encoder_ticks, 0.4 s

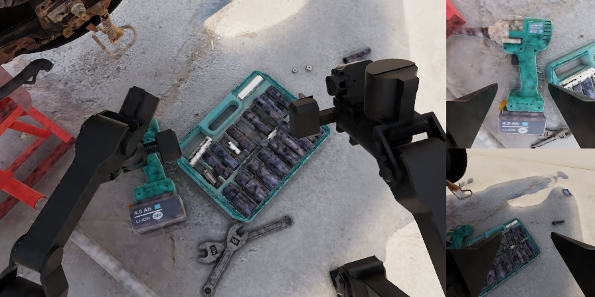R joints 0 70 73 -45 -1 1, 350 -310 284, 75 1 -66, 0 -100 -2, 86. L joints -36 126 113 -73 -5 -39, 369 65 107, 12 3 -99, 6 -100 -3, 86. Camera 136 -62 850, 28 -7 -96, -27 -96 0
2043,2839,2883,1536,2035,2054,86,1641,3478,3330,1221,1987,1609,86

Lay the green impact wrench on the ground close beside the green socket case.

2043,2839,2884,1536,2035,2054,86,1632,3500,3351,1206,1990,1599,86
